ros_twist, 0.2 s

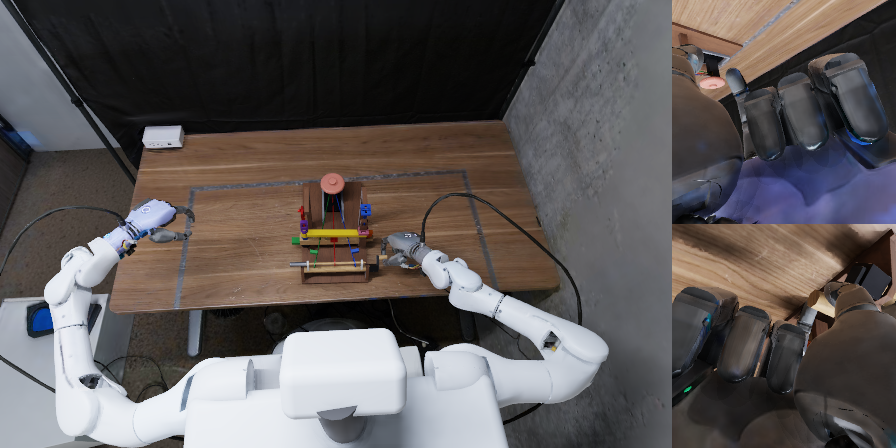R 435 -167 75, -5 25 -97, -100 5 6, 13, tips -56 -155 233, -55 -175 234, -27 -148 136, -6 -149 133, 15 -156 127. L 465 398 273, 18 -38 -91, 96 -14 25, 24, tips -53 155 228, -52 187 228, -23 156 128, -5 159 123, 14 165 116. Camera -113 17 1304, 48 -2 -87, -4 -100 0

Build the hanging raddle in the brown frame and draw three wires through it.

right_twist: {linear: {x: -0.017, y: -0.001, z: 0.014}, angular: {x: -0.02, y: -0.57, z: -0.01}}
right_gripper: {position: 0.000}
right_thumb: {thumb_x: 0.000, thumb_y: 0.000, thumb_z: 0.000}
right_index: {index_x: 0.000, index_y: 0.000, index_z: 0.000}
right_middle: {middle_x: 0.000, middle_y: 0.000, middle_z: 0.000}
right_ring: {ring_x: 0.000, ring_y: 0.000, ring_z: 0.000}
right_little: {little_x: 0.000, little_y: 0.000, little_z: 0.000}
left_twist: {linear: {x: 0.000, y: 0.000, z: 0.000}, angular: {x: 0.00, y: 0.00, z: 0.00}}
left_gripper: {position: 0.026}
left_thumb: {thumb_x: 0.000, thumb_y: 0.000, thumb_z: 0.000}
left_index: {index_x: 0.000, index_y: 0.000, index_z: 0.000}
left_middle: {middle_x: 0.000, middle_y: 0.000, middle_z: 0.000}
left_ring: {ring_x: 0.000, ring_y: 0.000, ring_z: 0.000}
left_little: {little_x: 0.000, little_y: 0.000, little_z: 0.000}
